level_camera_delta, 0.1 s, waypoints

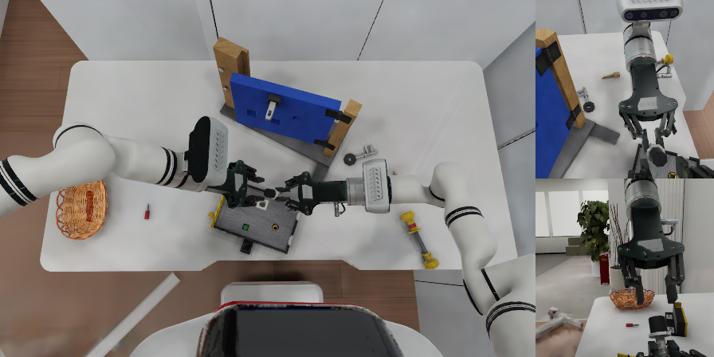R 35 700 149, -98 21 0, 0 -1 100, 13. L -17 651 150, 67 74 1, 0 1 -100, 32. Camera 872, 1 97 25, 100 -1 0

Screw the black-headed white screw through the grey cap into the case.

R500499501499500500487 L512515498500500500501
